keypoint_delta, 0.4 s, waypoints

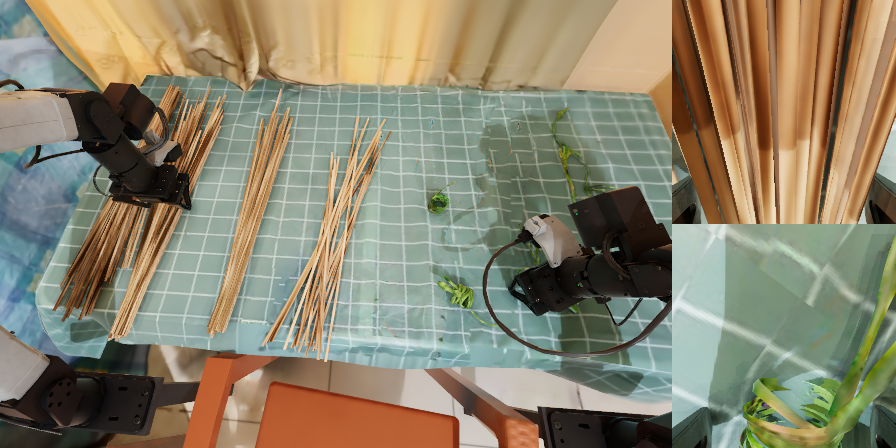R 322 547 149, -10 97 22, 91 0 41, 77. L -360 544 315, -1 100 -1, 100 1 -8, 78. Camera 564, -3 90 43, 100 4 0

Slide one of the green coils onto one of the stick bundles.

R500500500503500503495501499 L500501500495500499504500499
